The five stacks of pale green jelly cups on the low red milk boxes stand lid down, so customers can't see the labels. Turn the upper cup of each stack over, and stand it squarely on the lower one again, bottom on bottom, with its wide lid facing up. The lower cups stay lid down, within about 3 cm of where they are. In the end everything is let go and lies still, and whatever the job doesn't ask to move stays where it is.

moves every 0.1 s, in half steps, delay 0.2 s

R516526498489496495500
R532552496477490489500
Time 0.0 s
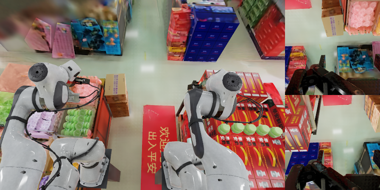C560 R582691370502588547400499507088e556646224 L416689377502587549400499505088e421649226

R556586498460486482500
R568596498453482479500
R572602494449480478500
R570598492451480475500
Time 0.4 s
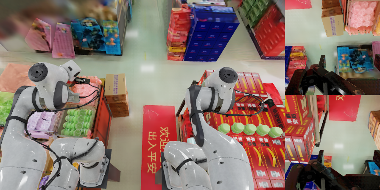C560 R590704369508595529400509497088e557639233 L416689377502587549400499505088e421649226

R567592490449482476500
R565590490449482476500
R565586490449480476500
R563584489451480475500
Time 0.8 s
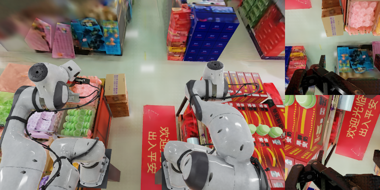C560 R604725366523597495405521477088e560625259 L416689377502587549400499505088e421649226

R561580487451482475500
R561576489451482475500
R557572489451480475500
R555568490451480475500
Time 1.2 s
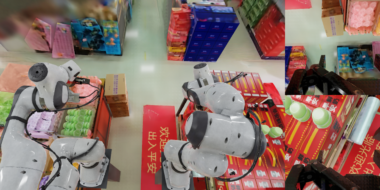C560 R616743363541584465414524455088e565621288 L416689377502587549400499505088e421649226

R553562488451480475500
R549560490451482475500
R545554489451482475500
R543550489451480475500
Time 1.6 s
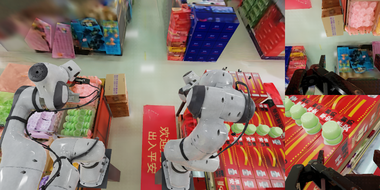C560 R629759359563555445427516433088e571630320 L416689377502587549400499505088e421649226

R539544489451480475500
R537540490451480475500
R530532495455482479500
R526526495461484480500
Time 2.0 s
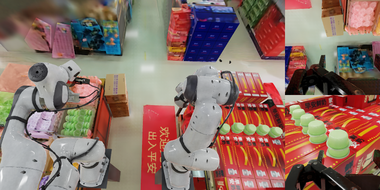C560 R636767356576526441438502421088e573644339 L416689377502587549400499505088e421649226

R520516496474490487500
R516514496483492492500
R510506501492496497500
R504500502
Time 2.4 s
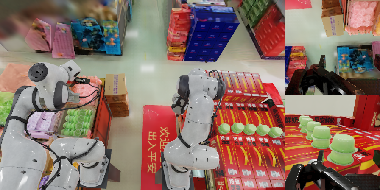C560 R640773354584502445446489417088e571658352 L416689377502587549400499505088e421649226

hold
hold
hold
hold
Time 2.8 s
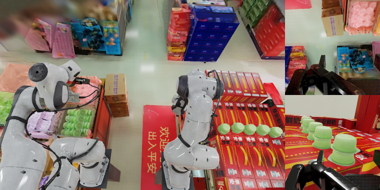C560 R641773354584500446447487416088e572660353 L416689377502587549400499505088e421649226

R520500484500500500492
R539502469500500500492
R561504457502500500494
R567504456
R555500468
R539502475
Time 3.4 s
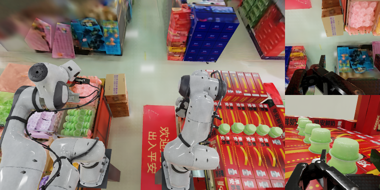C560 R650774348584499446446488417080e574660353 L416689377502587549400499505088e421649226

R522500485
R517500488
R509502495500500502465
R504502498500500502465
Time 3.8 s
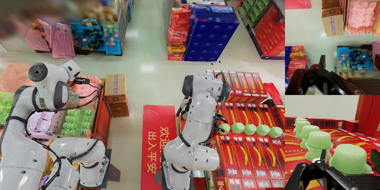C560 R657774343584499446446488417080e578660352 L416689377502587549400499505088e421649226

R500500500500500502468
R500500500500500500478
R500490500500500500483
R500482500500500500483
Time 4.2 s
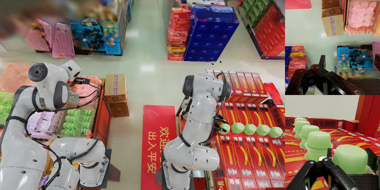C560 R658774343584500446446488417062e578659351 L416689377502587549400499505088e421649226

R500466500508500497483
R500456498513498492490
R500456498539498475490
R498462496562498459490
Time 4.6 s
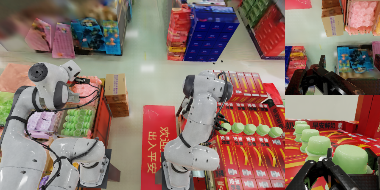C560 R658768343584500445445493416062e577655349 L416689377502587549400499505088e421649226

R498478498580500446490
R500488496586500444490
R500496496558500463490
R500498496556500463490
